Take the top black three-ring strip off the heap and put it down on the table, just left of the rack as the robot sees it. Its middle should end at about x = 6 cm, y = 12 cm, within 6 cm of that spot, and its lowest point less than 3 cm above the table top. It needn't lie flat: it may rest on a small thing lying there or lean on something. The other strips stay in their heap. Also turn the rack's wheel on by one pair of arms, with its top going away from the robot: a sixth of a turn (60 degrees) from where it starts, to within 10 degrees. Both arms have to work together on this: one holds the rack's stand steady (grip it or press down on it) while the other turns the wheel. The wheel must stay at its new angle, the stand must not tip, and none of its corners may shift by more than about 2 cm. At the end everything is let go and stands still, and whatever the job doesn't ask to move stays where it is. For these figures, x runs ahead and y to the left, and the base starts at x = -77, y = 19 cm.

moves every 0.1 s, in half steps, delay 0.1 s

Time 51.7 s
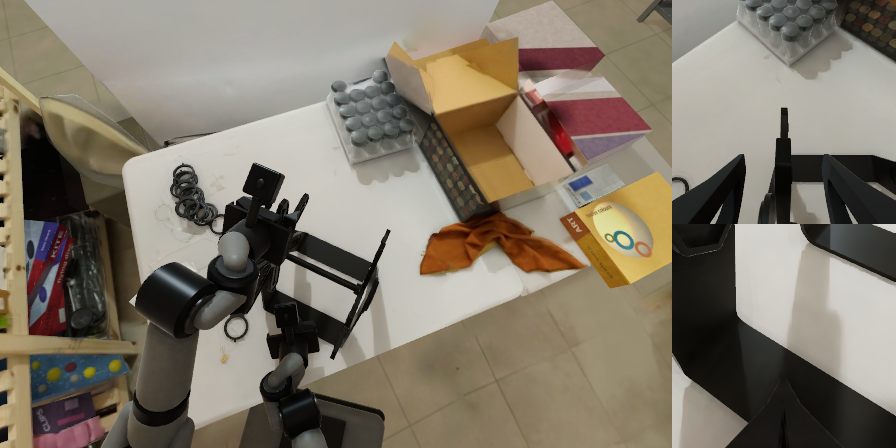C570 R477703267489565575599499516000e514652155 L479635303532564570591500458049e435637206

R502468456498494500520e515504460 L499444496524500488500
R498474472502496501520e516502472 L495476495511500493500e501512485
R497478470502496501514 L495484495509500496500
R503478467 L495476497511500495500
R505466470507498503521 L497472497513500493500
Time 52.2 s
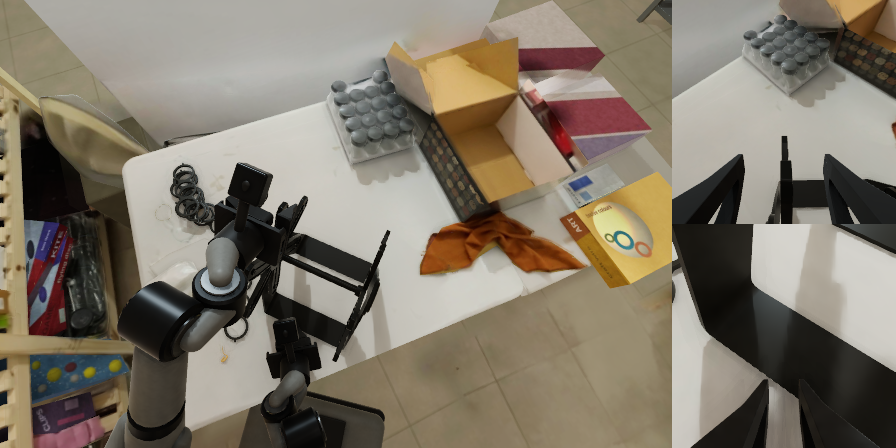C570 R478700257486567573598499520019e517653148 L480625302537551578591500458049e435639204

R500476471505498503521 L497480497509500494500
R500482475502498501512 L495488497507500496500
R499478486 L498488499505500497500
R500476492 L496490499505500497500
R500480492504498501500 L496492499
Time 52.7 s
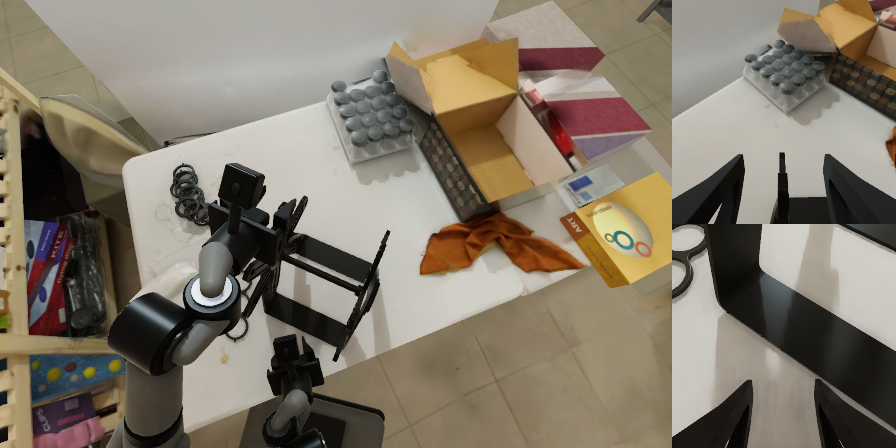C570 R479699250484567573598499522039e521653142 L480621302538544581591499458049e435640202

R498480490 L497492497504500499500
R498480492e500498484 L497492497504500499500
R496478493e496498484 L498492499505500497500
R498482499
R497484505 L498502499
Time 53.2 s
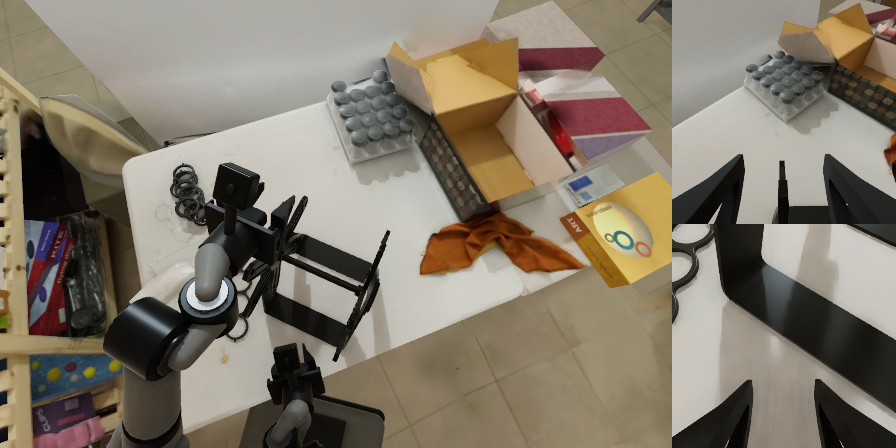C570 R479698247484567573598499522039e522653139 L480618302539540583591499458049e435641202

R498484509 L498502499
R498484509
R498484509 L496502499
R498484509
R498484509
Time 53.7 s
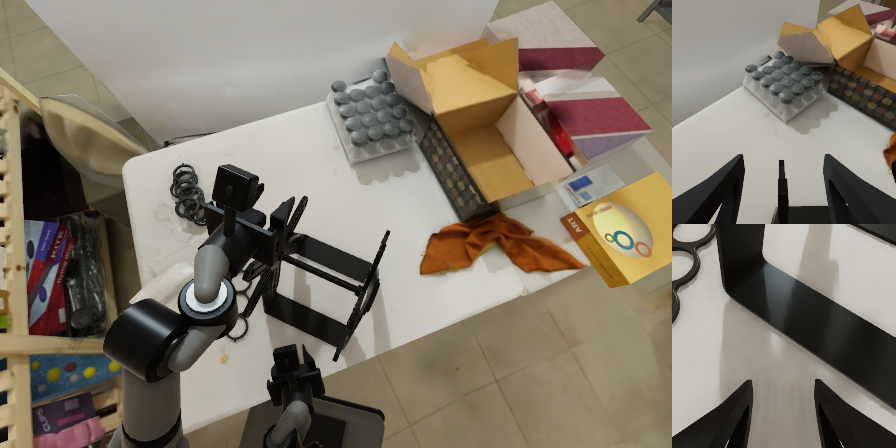C570 R479697247484567573598499522039e522653139 L479619302539540583591499458049e434641201

R499490506
R501494504
R500496502
hold
hold
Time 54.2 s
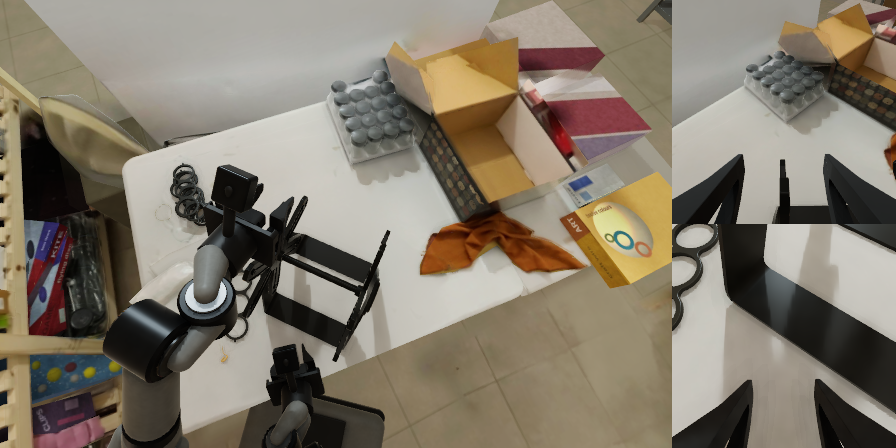C570 R479696247484566573598500522039e522653139 L479619302539540583591499458049e434641201

hold
hold
hold
hold
hold
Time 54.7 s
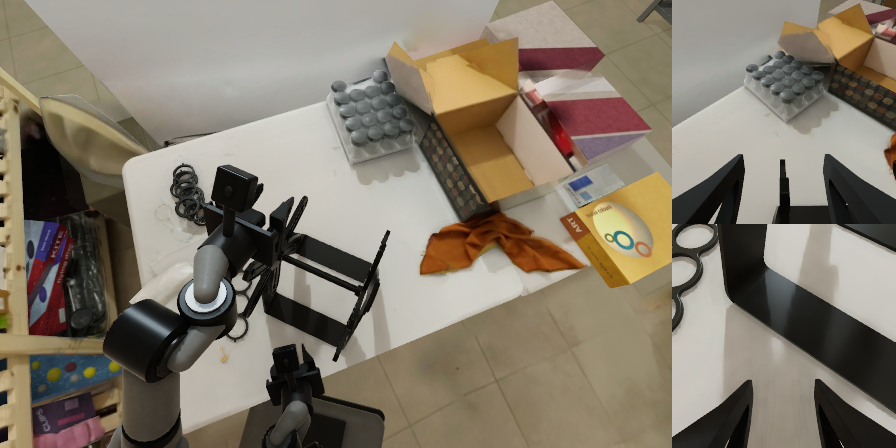C570 R479696247484566573598500522039e522653139 L479619302539540583591499458049e434641201

hold
hold
hold
hold
hold
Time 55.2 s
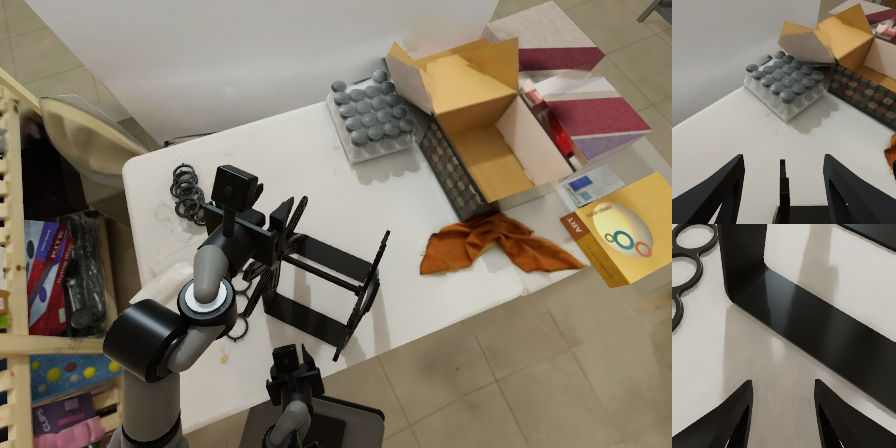C570 R479696247484566573598500522039e522653139 L479619302539540583591499458049e434641201

done
